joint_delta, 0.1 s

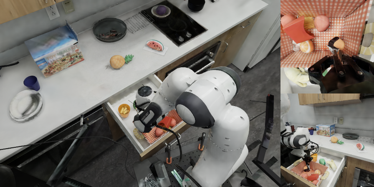R joints 20 15 3 -150 -3 165 6, 396 169 120, 0 1 -100, -33 94 1, 14. Camera -86 351 1239, 51 -17 -84, -32 -95 0

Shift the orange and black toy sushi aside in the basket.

R511550487517485530506501
